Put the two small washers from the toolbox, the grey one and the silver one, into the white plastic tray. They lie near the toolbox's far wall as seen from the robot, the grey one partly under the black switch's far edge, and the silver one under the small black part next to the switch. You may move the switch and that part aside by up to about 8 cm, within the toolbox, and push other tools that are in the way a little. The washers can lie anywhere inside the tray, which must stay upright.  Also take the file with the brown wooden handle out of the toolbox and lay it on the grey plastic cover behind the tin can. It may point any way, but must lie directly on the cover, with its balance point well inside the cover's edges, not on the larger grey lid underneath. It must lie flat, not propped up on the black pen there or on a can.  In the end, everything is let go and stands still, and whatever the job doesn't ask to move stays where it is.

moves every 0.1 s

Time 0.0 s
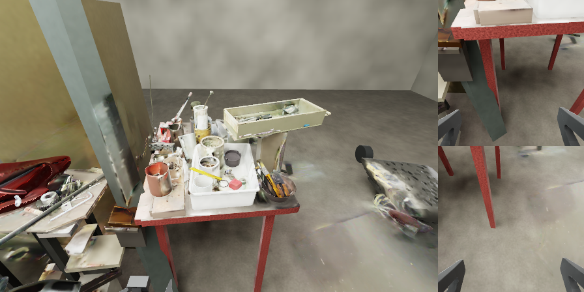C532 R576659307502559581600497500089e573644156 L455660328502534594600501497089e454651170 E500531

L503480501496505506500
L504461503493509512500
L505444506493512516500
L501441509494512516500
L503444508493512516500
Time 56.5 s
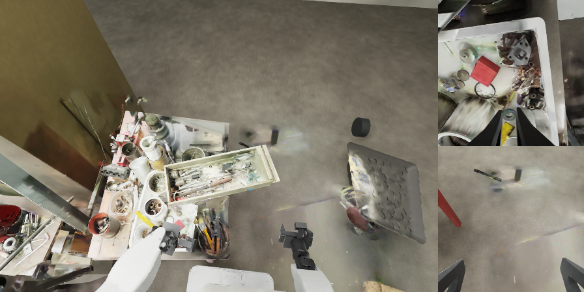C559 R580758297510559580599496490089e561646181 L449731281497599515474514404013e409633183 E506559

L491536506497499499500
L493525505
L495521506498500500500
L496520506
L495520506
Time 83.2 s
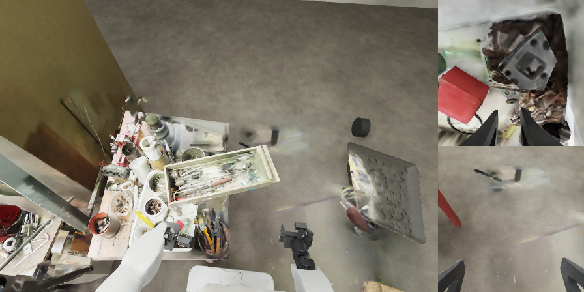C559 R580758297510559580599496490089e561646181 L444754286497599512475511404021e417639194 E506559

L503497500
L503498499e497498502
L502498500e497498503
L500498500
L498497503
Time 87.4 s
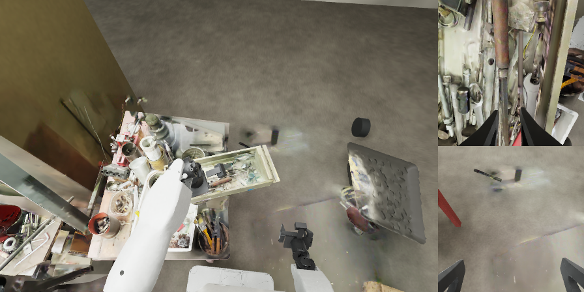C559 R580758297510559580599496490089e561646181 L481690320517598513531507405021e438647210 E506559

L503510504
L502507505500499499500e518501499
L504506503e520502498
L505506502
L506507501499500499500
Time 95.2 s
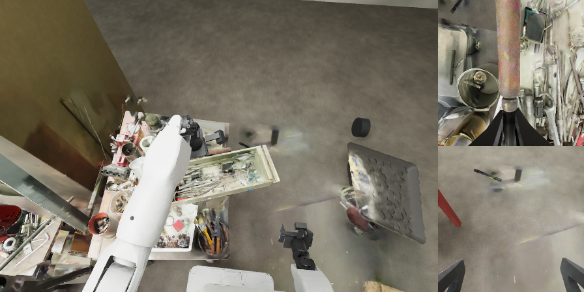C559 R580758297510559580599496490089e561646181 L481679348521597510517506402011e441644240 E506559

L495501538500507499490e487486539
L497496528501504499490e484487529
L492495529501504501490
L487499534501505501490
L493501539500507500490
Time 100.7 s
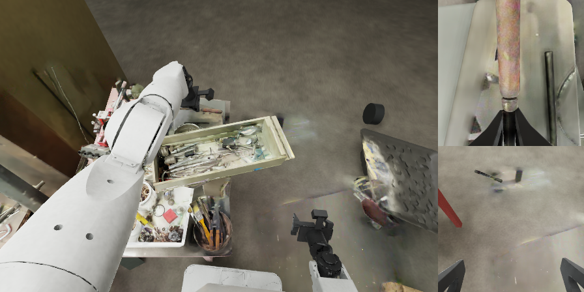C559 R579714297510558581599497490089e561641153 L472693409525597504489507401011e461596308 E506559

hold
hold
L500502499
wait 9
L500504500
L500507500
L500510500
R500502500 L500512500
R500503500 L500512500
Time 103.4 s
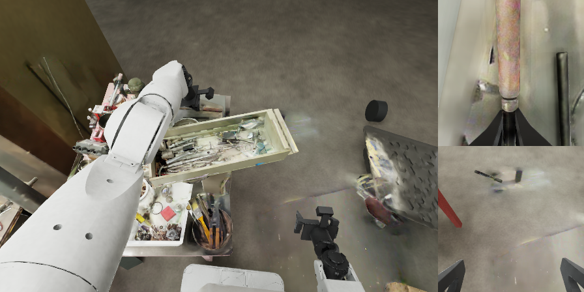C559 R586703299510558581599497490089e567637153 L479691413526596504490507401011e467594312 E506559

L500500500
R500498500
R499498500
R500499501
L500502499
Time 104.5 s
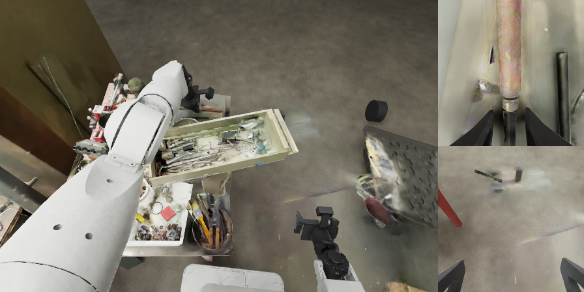C559 R586703299510558581599497490089e567637153 L479691413526596504490507401029e467594311 E506559

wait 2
L500493501
L500486501
L498474503e470537480
R499498500e500503498 L497465505e464543478
R499499501 L493459507e463541480
R500505499 L487460502e468526486
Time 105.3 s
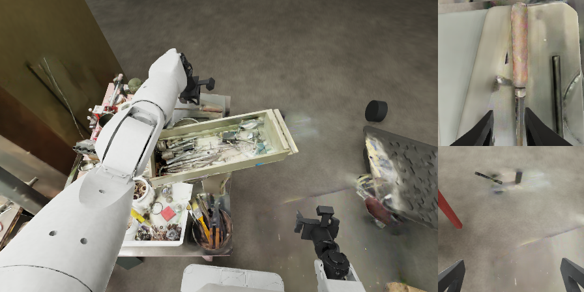C559 R586702300510558581599497490089e567637153 L480679414526596503489506401029e460601308 E506559

R500505499 L489474502e480512493
L494489504
L498500501
L502502499
L502503499
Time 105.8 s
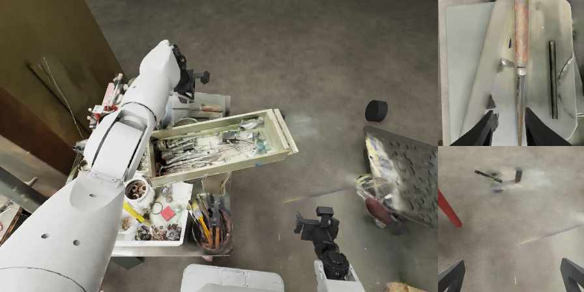C559 R586703299510558581599497490089e567637153 L475673415526597504490507401029e455603307 E506559

L502503499
L502502499
L501502500
L501502500
hold
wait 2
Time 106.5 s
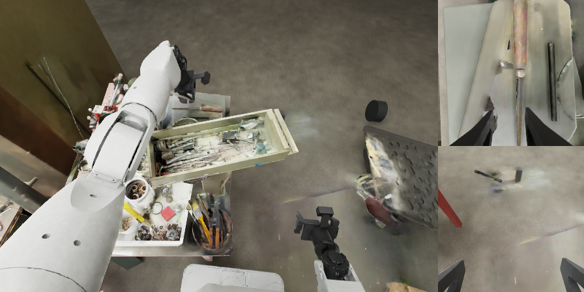C559 R586703299510558581599497490089e567637153 L476673415526597504490507401029e455603306 E506559

hold
hold
hold
hold
hold
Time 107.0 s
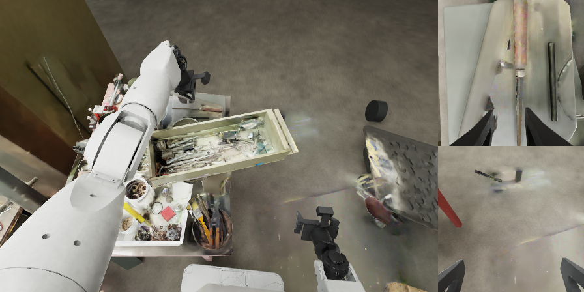C559 R586703299510558581599497490089e567637153 L476673415526597504490507401029e455603306 E506559

hold
hold
hold
hold
hold
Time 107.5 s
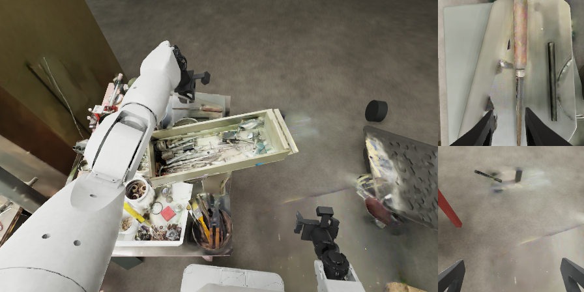C559 R586703299510558581599497490089e567637153 L476673415526597504490507401029e455603306 E506559

done
